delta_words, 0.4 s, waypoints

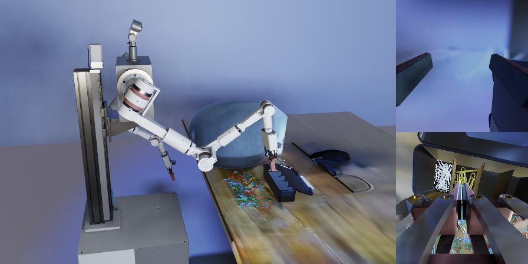R 354 791 1678, 17 98 5, 30 0 -95, 1. L -169 1209 2398, 30 95 6, 18 0 -98, 78. Base. Camera 873, 0 34 94, 100 0 0

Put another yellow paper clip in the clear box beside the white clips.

R right 5 down 21 near 2 cw 1 close 1 L right 0 B500500500
